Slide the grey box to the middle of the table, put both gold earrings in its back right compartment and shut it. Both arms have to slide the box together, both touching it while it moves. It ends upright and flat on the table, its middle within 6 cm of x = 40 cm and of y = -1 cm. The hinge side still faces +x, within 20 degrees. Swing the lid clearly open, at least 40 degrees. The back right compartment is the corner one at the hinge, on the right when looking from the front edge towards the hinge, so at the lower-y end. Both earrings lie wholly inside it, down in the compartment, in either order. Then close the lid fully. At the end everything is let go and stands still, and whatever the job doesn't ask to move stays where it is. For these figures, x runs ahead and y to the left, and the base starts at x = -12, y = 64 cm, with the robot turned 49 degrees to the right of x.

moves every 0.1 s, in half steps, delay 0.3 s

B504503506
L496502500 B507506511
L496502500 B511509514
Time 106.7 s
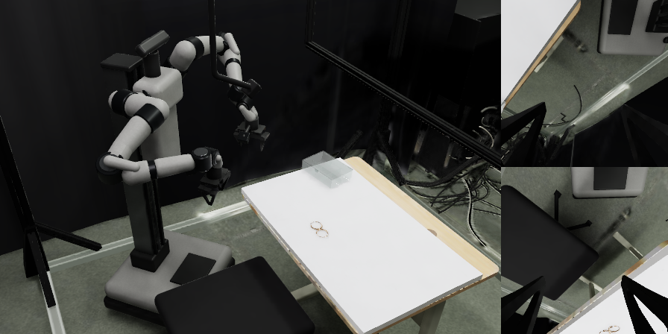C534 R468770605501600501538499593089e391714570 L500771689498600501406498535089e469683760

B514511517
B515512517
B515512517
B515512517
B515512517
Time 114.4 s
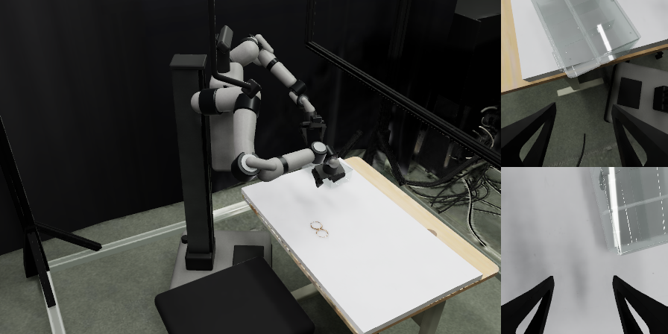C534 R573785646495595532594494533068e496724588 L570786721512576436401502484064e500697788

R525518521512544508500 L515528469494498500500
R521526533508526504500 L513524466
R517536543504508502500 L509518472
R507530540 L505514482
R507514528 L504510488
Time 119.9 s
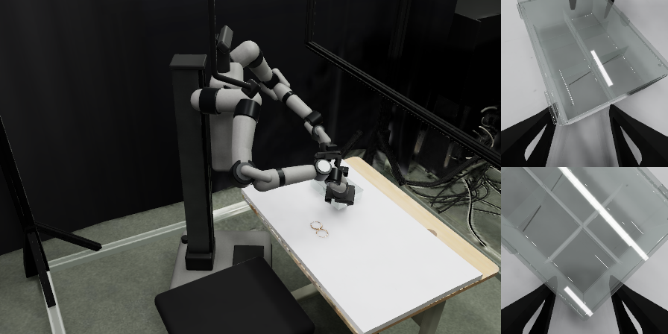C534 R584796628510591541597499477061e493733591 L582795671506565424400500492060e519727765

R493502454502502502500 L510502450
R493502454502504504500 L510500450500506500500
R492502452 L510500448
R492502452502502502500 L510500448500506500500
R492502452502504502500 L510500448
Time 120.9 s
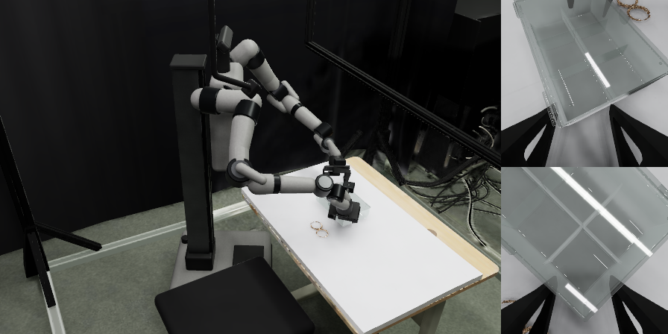C534 R585796603514591540595499469061e490729587 L587796646499566425400500502060e528732745

R497498458502502502500 L512498452
R499496466 L509496458498504502500
R501494474502502500500 L507498466
R502494490 L505498480
R502494492 L505498482
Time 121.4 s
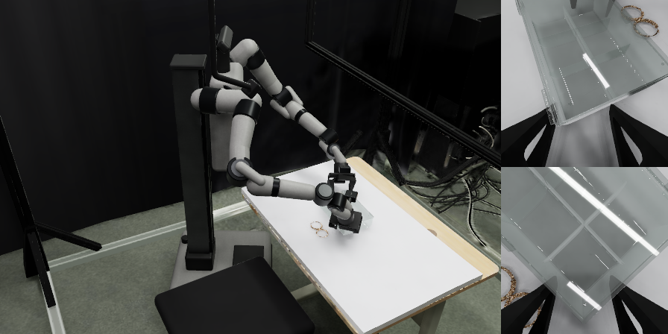C534 R585797591515591539594500465061e491728587 L589796634496566425400500506060e531732733

R500496492 L505500484500502500500
R502494492502500500500 L503498480
R502494494 L501498484
R500494498 L504498488
R500496502 L504498492
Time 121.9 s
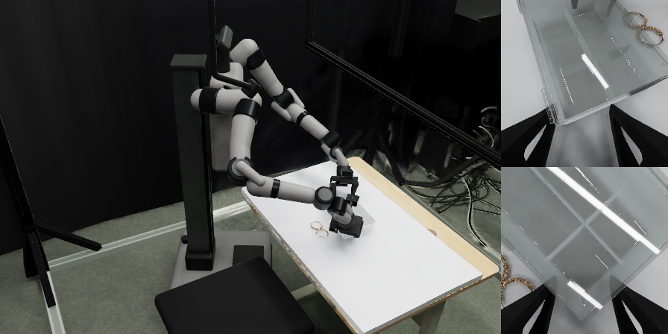C534 R585797586516591539593500463061e491728587 L590796630495566425400500508060e532731727

R500494500 L504498492
R500494498 L502498490498502502500
R500494496 L502498488
R500496500 L502498490
R500496504 L502498494
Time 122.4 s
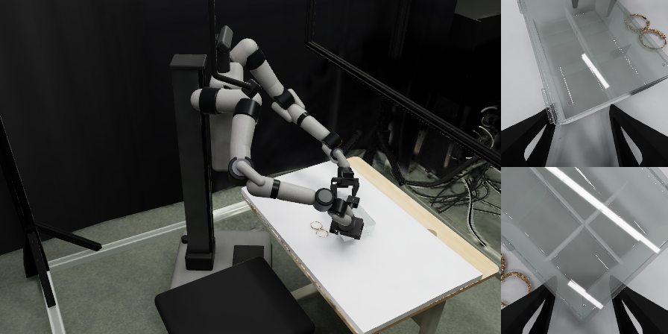C534 R585797584516591539592500462061e492728587 L591796628494566425400500508060e533731724

R500494506 L502498498
R500494506
R500494506
R500496506
R500496506
R500496506
R500496506
R500496506
R498496506
R498496506
R500494506
R502492506
R498492498 L502498506
R496492490 L504498512
R493490476 L507498522
R493488462 L509502534
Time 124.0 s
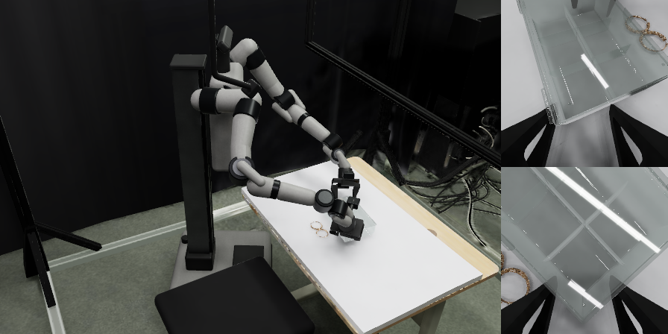C534 R585797583516591539593500462061e492727587 L591796626494566425400500509060e533730723

R489486456498500498500 L513502544
R491478454494500496500 L518506549
R479472457484490489494 L528498551504496504488
R465470457475480485494 L534484547502498504488
R457470467469474479492 L545464547502498502480
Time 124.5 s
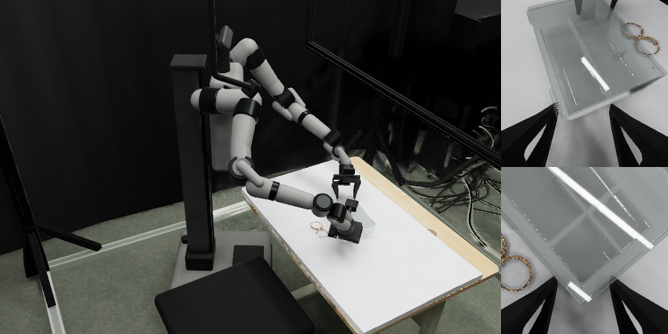C534 R583796579515590541593500464061e491727586 L592793628493564423401502510060e534730726

R453474475467472475500 L552456548502498502487
R460486501471470469500 L547464539494490508484
R465504517477470467500e428506498 L541476529484482514492
R467516539483470467500e430534512 L529494519479478521490
R469518543483470467500 L520506515473476525495
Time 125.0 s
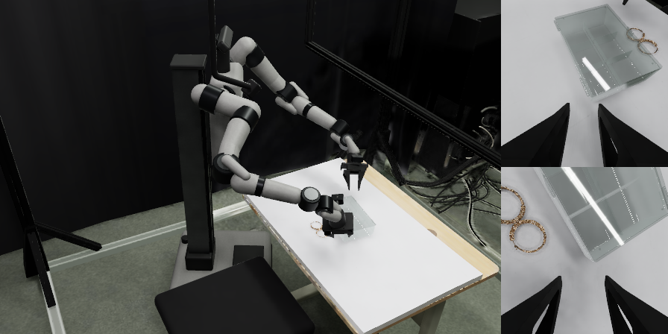C534 R577787573529592526596475485050e478721581 L601782635494563422401502510032e536726729

R481504547483470461500 L518508509471474527491
R487496542483472459500 L518504503471474525494
R491498536485476464500 L520500501471476525492
R497500530487480470500e475536525 L520500501471476525495
R507496532491488482500e489534520 L522504501471476525494
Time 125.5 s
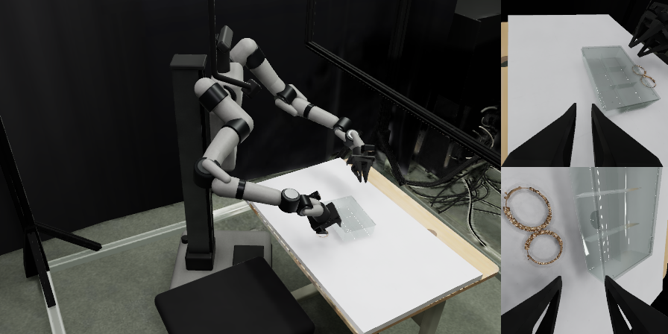C534 R572788582549584523584448512050e463727583 L608775636499545411401489495017e535728729

R515494542498496492500 L518506499471476523500
R525492539 L514508502477480521500
R529496533 L510512504481484519500
R523500525 L510512508488488512496
R520494515e510512504 L506516508492490510500
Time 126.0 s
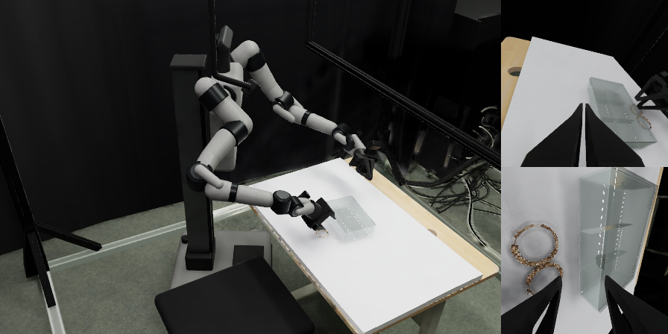C534 R571790593561574526570433526050e457734588 L614770633513518403407468482003e532735725

R514490504e506510506 L502522512496494508500
R508490498 L500522514500496506500
R504492494 L500520512
R504494496 L500520512
R504494496 L500524514
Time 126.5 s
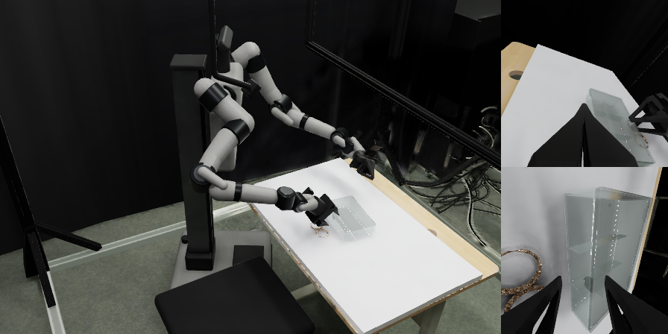C534 R575791599562574526570433526050e459736588 L615768632518510402410461479000e530738723

R504494494 L500520512
R504494496 L500514508
R504496496 L500508506
R502496498
hold
